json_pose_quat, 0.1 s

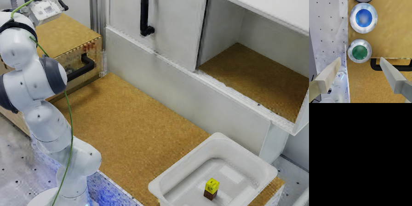R 151 452 316, 3 3 -100, 100 6 3, 79. Camera -619 -909 1284, 58 50 -64, 69 -72 6
{"arm": {"position": [0.151, 0.452, 0.316], "rotation": [0.000, -0.684, -0.729, -0.019], "gripper": 0.079}}

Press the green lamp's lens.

{"arm": {"position": [0.153, 0.450, 0.331], "rotation": [0.001, -0.688, -0.726, -0.006], "gripper": 0.080}}
